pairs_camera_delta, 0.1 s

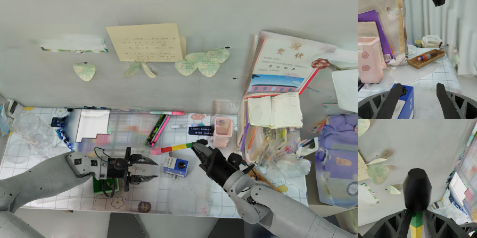R 46 83 987, -65 -57 50, 1 66 75, 14. L -81 174 1084, 97 7 23, 2 92 -40, 44. Camera 1227, -1 -41 -91

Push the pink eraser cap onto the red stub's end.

R: position x=+0 y=+0 z=-1 rotation rx=+6.5 ry=+5.8 rz=-5.4 grip=-14 | L: position x=-8 y=-5 z=-8 rotation rx=-0.1 ry=+0.0 rz=+0.0 grip=-1
